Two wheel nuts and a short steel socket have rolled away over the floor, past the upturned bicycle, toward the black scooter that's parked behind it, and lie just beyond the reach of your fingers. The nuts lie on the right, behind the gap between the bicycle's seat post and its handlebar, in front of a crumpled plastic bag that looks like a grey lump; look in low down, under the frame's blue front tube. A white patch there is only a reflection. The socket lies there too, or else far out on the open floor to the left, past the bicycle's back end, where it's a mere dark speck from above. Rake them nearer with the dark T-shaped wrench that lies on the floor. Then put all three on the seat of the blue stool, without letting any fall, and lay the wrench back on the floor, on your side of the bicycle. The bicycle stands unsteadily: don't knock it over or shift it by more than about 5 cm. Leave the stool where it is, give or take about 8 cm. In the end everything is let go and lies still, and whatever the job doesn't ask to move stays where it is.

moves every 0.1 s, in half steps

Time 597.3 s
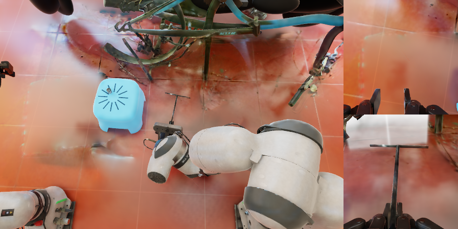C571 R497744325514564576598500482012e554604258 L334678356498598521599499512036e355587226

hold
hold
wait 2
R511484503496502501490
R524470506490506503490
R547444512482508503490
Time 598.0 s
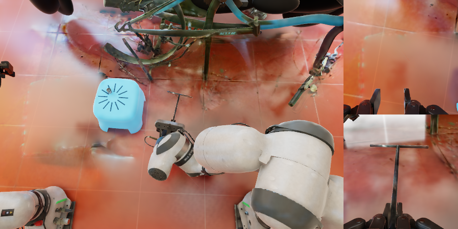C571 R500740326516567573598501478012e559601256 L334678356498598521599499512036e355587226

R560432515478510504490
R573426518477512506490
R575428519477512506490
R582436522477510506490
R581438526477508508490
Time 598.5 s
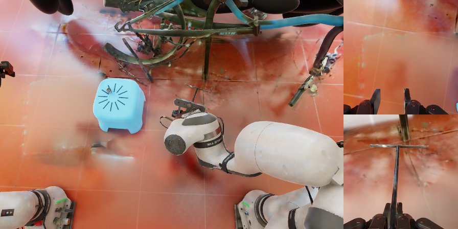C571 R520721332519581556595500468012e579590245 L334678356498598521599499512036e355587226

R584450529477506508490
R585456531479504508490
R586466535481500507490
R589472538483498507490
R597484545485496506490
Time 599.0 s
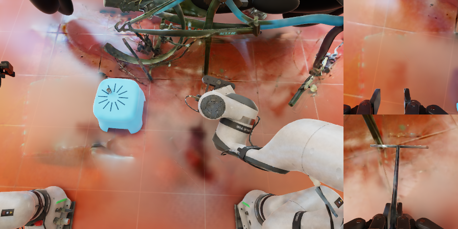C571 R544712342516590541594500465012e591587237 L334678356498598521599499512036e355587226

R598494550485494506490
R602510556487492507490
R603518560491490506490
R599528563495488503490
R598528565497486503490
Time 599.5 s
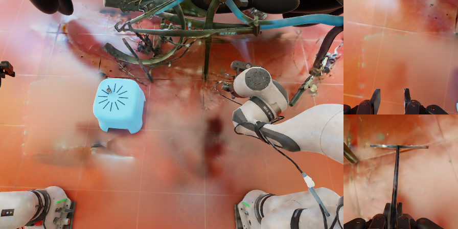C571 R572715355509594534596500473012e594588243 L334678356498598521599499512036e355587226

R597528567501488502490
R598532567502488501490
R592538565508488498490
R588538566512488499490
R581540563520488497490
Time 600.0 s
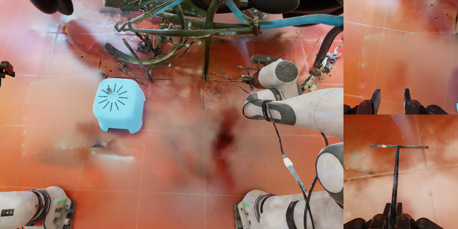C571 R597724371506592540599500483012e594593259 L334678356498598521599499512036e355587226

R579542562524488496490
R560544569528490497490
R549544574528490497490
R534540597526492497490
R523542610525494500490
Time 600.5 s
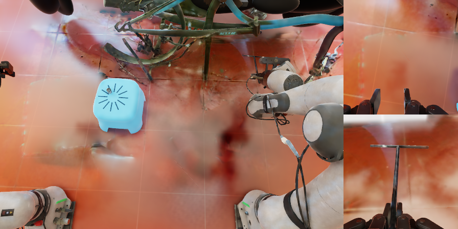C571 R611735390505580560600500491012e599606280 L334678356498598521599499512036e355587226

R518536622521494501490
R518538615518494499490
R515528597515496500490
R508522583515496500490
R505516557510498499490
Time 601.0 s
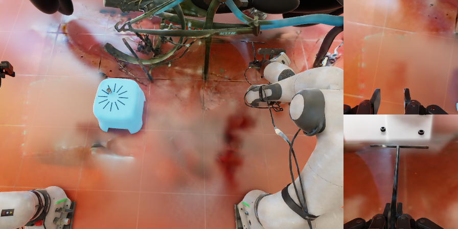C571 R614744414503571570600501495012e605623296 L334678356498598521599499512036e355587226

R507512542508498500490
R501504520
R501498510
hold
hold
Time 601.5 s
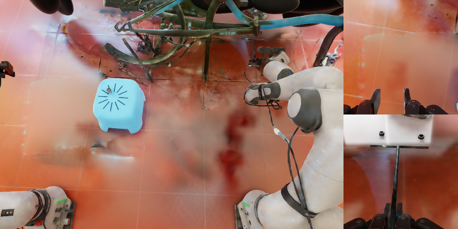C571 R615745418503570572600501495012e606628298 L334678356498598521599499512036e355587226

hold
hold
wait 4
R510506520500504500490
R521510542502506499490
R535518578504508499490
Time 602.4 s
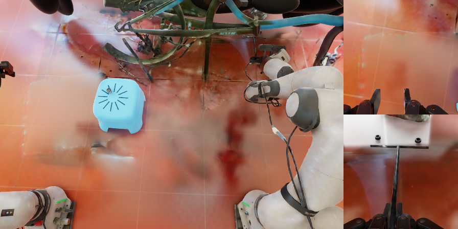C571 R618745423504569572600501493012e606632300 L334678356498598521599499512036e355587226

R538522597506508498490
R532520603506506498490
R520516598508504498490
R508518570502502499490
R505526548
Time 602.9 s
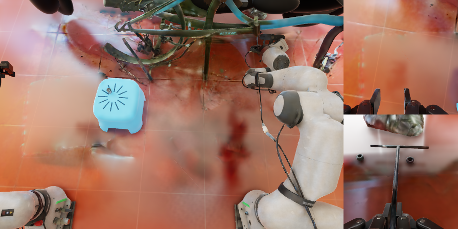C571 R624751445508566575599500489012e608650307 L334678356498598521599499512036e355587226

R502522522496500501490
R503516510496500501490
R499512496
R495506491
R494504477
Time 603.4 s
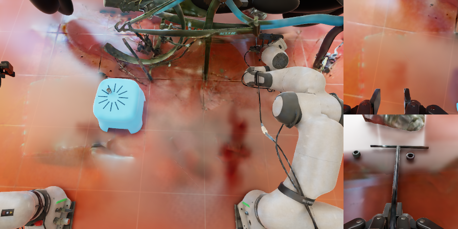C571 R624754445507567574599501489012e609653307 L334678356498598521599499512036e355587226

R492500463498498501490
R491494442496500501490
R488492433494500500490
R486492415494500500490
R483490405492500502490
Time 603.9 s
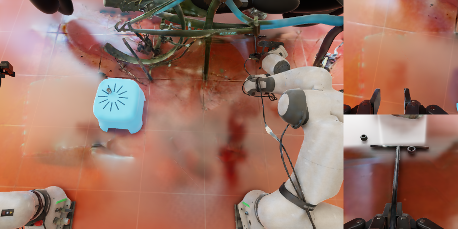C571 R621753430506570571599501490012e607640304 L334678356498598521599499512036e355587226

R485486398492502502490
R488484400490502501490
R486484402488500501490
R483482403486500502490
R488480402486500502490
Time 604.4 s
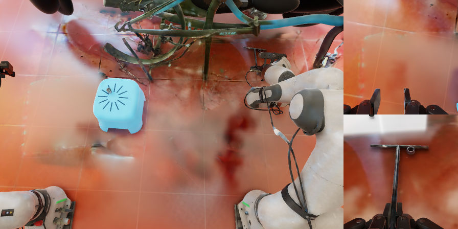C571 R617749405505577564599502490012e605622295 L334678356498598521599499512036e355587226

R486480402484500502490
R485480403484500502490
R485478405484500502490
R485478403484500502490
R486480402482500503490
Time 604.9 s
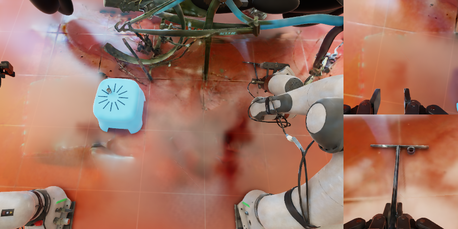C571 R613744381504585552599502490012e604607281 L334678356498598521599499512036e355587226

R489480412484502502490
R489482420486502502490
R488488441490500503490
R493492456492500502490
R501496481
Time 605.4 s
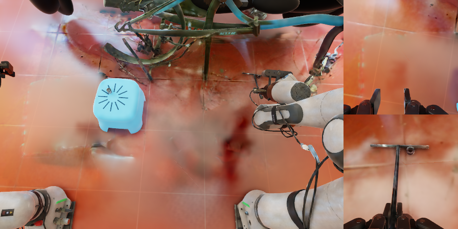C571 R612740366503590544599503489012e604598270 L334678356498598521599499512036e355587226

R500498492
R496500499
hold
hold
R502492516504500499490
R505484534508500498490
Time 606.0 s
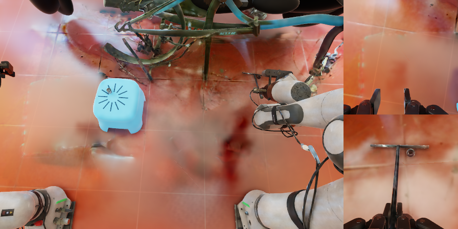C571 R611739368503589546599502489012e604599270 L334678356498598521599499512036e355587226

R506484569514498498490
R505496588516498498490
R505512611518494497490
R504522615518492497490
R505522619518492499490
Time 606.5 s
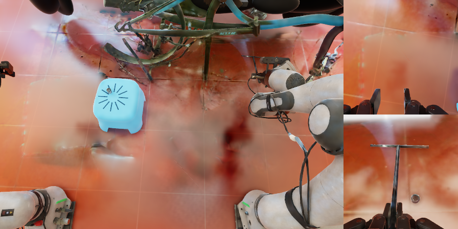C571 R612739392502581559600502494012e605609283 L334678356498598521599499512036e355587226

R507522618518492499490
R503520613518494497490
R500518608516494498490
R499516589514494498490
R504512576512494499490
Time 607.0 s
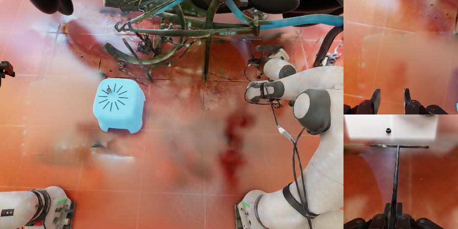C571 R613744418500572569600501500012e608625296 L334678356498598521599499512036e355587226

R505508550508496500490
R500508537506498500490
R498502517
R498502507
hold
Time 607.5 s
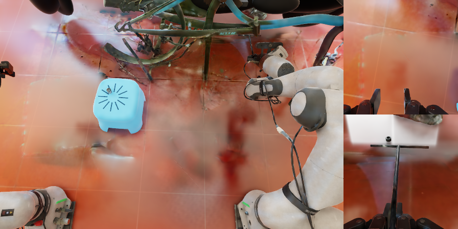C571 R613745425499570572600501501012e610632300 L334678356498598521599499512036e355587226

hold
R502508522
R502516545504500501490
R503522582506500500490
R505524598508498500490
R505518598506500498490
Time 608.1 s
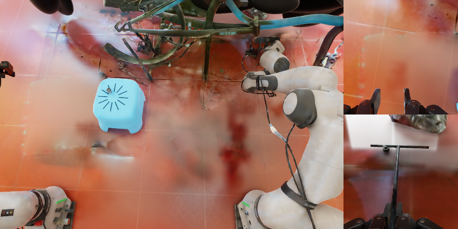C571 R614749440498566575600501501012e611644304 L334678356498598521599499512036e355587226

R507512587504500501490
R500518556
R500522533496498501490
R503524510
R500514506496500499490
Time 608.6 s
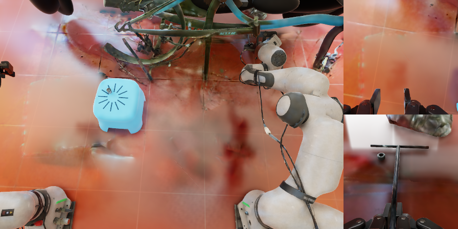C571 R614753450498567574600501502012e613657307 L334678356498598521599499512036e355587226

R498506494
R498506484
R499500471
R500498461
R499496442498500501490
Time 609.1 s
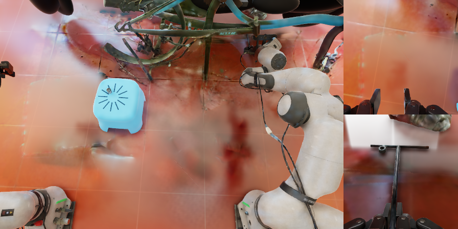C571 R614754444498568574600501502012e612652306 L334678356498598521599499512036e355587226

R497494428496500501490
R497492412494500500490
R498488405492500500490
R495488402490502501490
R495486402490502501490
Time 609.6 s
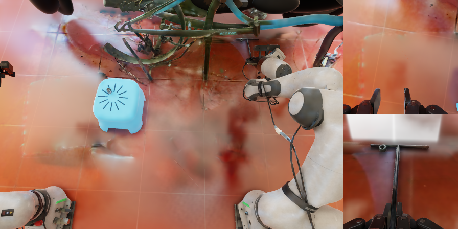C571 R613752423498572569600501502012e611634300 L334678356498598521599499512036e355587226

R497486404490500501490
R495484404490500501490
R500482405487500499490
R496480406485500500490
R496478406484500500490
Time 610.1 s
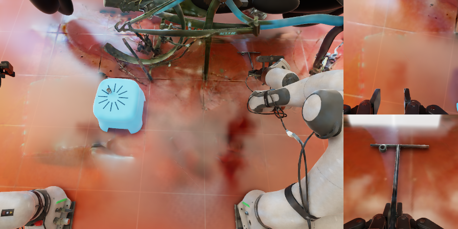C571 R612748399498580561600501501012e610618290 L334678356498598521599499512036e355587226

R498478405484500502490
R498478405484500502490
R496480406484500500490
R494482415485500500490
R494482423488500501490
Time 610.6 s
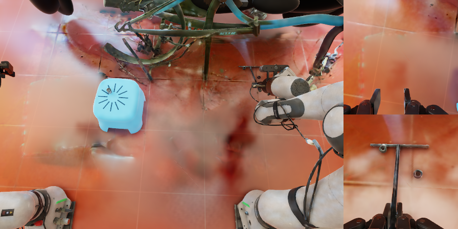C571 R611743376498587549600502501012e610604277 L334678356498598521599499512036e355587226

R499488442490500501490
R502490460492500500490
R496496485
R497500495
hold
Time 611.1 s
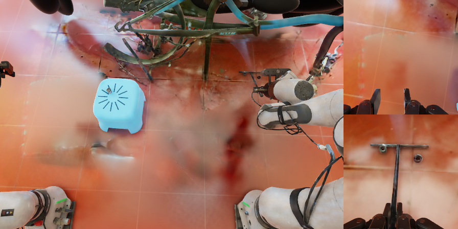C571 R611741369497589545600502501012e611600270 L334678356498598521599499512036e355587226

hold
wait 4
R500476506
R500452515
R484428508502502499490
R465426495504506499490
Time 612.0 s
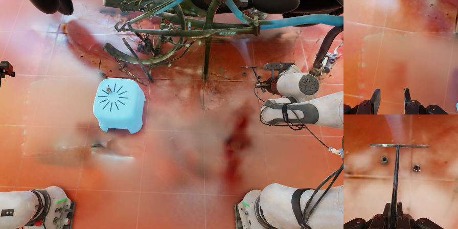C571 R609731372498588547600503500012e610596264 L334678356498598521599499512036e355587226

R431432473506506498490
R421432461505508497490
R423440460506506498490
R433452464504504499490
R432464462503500497490
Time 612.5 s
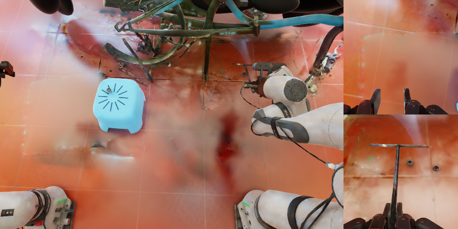C571 R590716364500586551600502496012e596589247 L334678356498598521599499512036e355587226

R414464457503496497490
R401468448501492498490
R396478445499488498490
R394496445496482499490
R401504448496480501490
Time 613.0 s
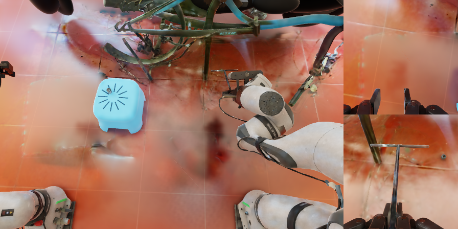C571 R563712351495586551600501508012e589587234 L334678356498598521599499512036e355587226

R406518449494476502490
R408522450494474500490
R412534451492472500490
R413540455492470500490
R419546459492470500490
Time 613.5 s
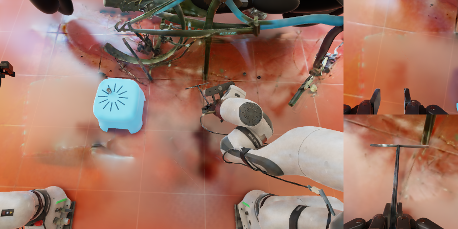C571 R539720337483589542594501534012e588588237 L334678356498598521599499512036e355587226

R421546461491470498490
R429546465491472498490
R434546468491474498490
R456554481496480499490
R470562487496488499490
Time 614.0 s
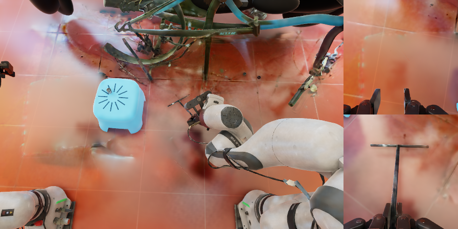C571 R524734329477592531584503554012e582591250 L334678356498598521599499512036e355587226

R490566492
R497564490501502498490
R503562487
R506570484503504497490
R505560488
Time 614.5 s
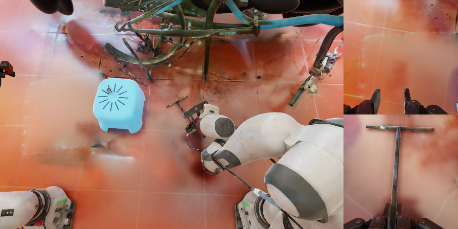C571 R523751325478592532585501553012e568598260 L334678356498598521599499512036e355587226

R503548489501504498490
R502530493
R503520495
R501510498502502499523
R499504498502502499523
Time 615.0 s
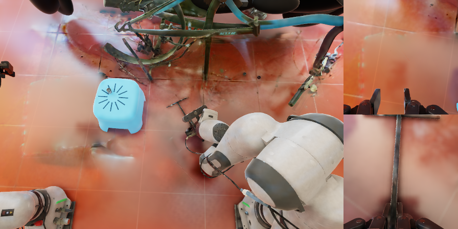C571 R524757324479592533586501552016e561603264 L334678356498598521599499512036e355587226

R500500500499500498522
R502500499499500498514
R504500501499500498505
hold
hold
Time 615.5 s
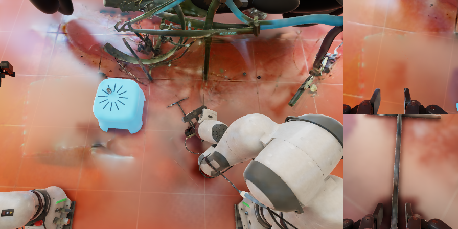C571 R524757324480592533586500552035e560603263 L334678356498598521599499512036e355587226

hold
hold
hold
hold
R502476499
R503452497
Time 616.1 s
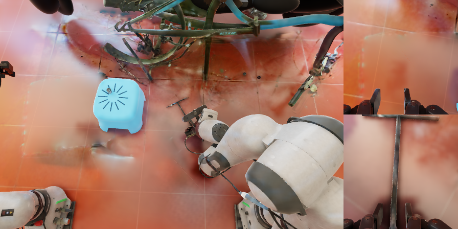C571 R524754324480592534586500552035e562602262 L334678356498598521599499512036e355587226

R514434507500504500500
R527436518500506500500
R548458549500512500500
R560472569500516500500
R571478587500518500500
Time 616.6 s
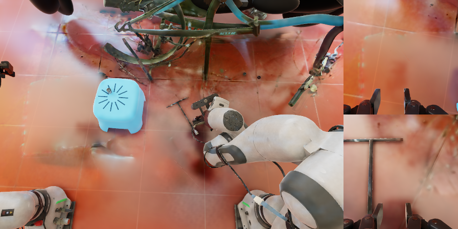C571 R535742335483592536591500542035e575594256 L334678356498598521599499512036e355587226

R567476588500520500500
R569476587500520500500
R569480587500518500500
R573486588500518500500
R578490591500520500500
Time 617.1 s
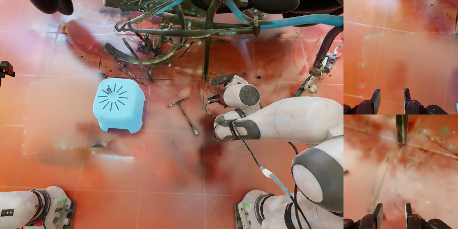C571 R555736358490592539597500524035e583595261 L334678356498598521599499512036e355587226

R569502581498516501500
R565510574498514499500
R574526569500512500500
R578536568500512500500
R590534573502512501500
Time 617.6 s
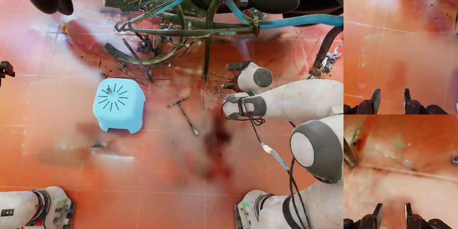C571 R576740375496592539599500511035e588601273 L334678356498598521599499512036e355587226

R590522582504514501500
R585514579504514501500
R581516572502512499500
R566512561502510499500
R557508551502510501500
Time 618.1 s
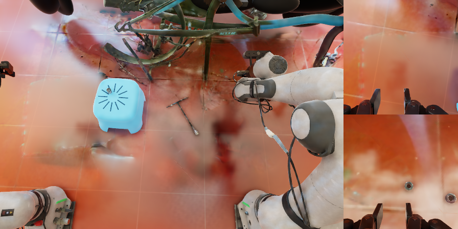C571 R597743393501591542600500499035e595608284 L334678356498598521599499512036e355587226

R538506535502506501505
R529506525500504500505
R512504513
R500502506
hold
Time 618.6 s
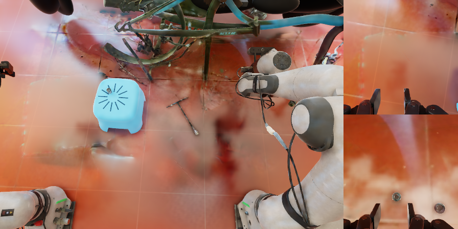C571 R601744397502591542600500497040e597611286 L334678356498598521599499512036e355587226

hold
R502504501
R502504501
hold
hold
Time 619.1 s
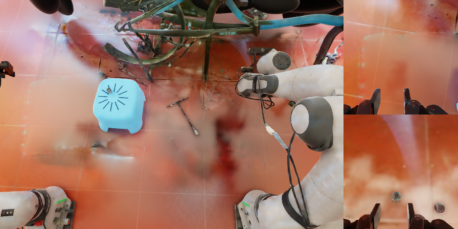C571 R602744397502591542600500496040e597612287 L334678356498598521599499512036e355587226

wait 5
R501518510500500500495
R499536521500500500495
R499550529501500502493
R499550529
R501534520
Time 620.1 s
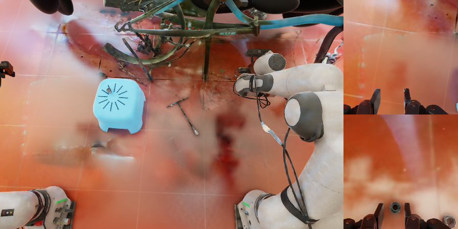C571 R602754402501591542600501496032e598619293 L334678356498598521599499512036e355587226

R500524515
R498514509
R500510506
R499508504
R501504502
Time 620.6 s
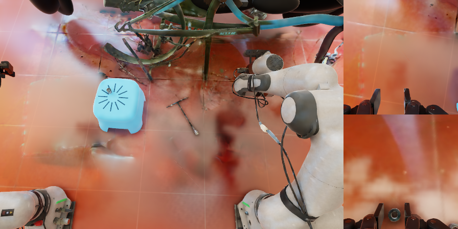C571 R602758404501591542600501496032e598622296 L334678356498598521599499512036e355587226

R501502502499500498468
R501500502499500498468
R500500500500500500471
R499500498500500500480
R501500498500500500484
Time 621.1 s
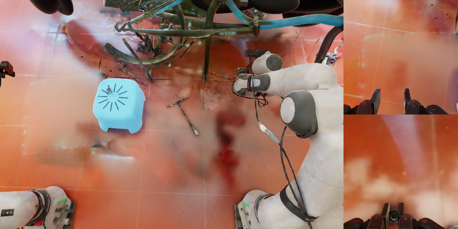C571 R602758404501591542600500496016e598623296 L334678356498598521599499512036e355587226

R498500499500498500484
R498500499500500500484
hold
R499474490
R499448482
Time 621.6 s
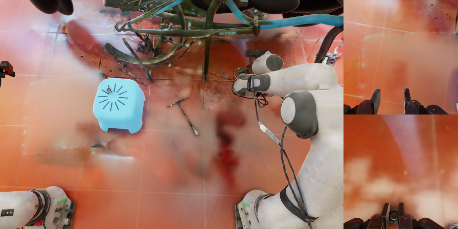C571 R602755404501591542600500496016e598621294 L334678356498598521599499512036e355587226

R499432457
R500438436
R499460440
R500470461
R500488485
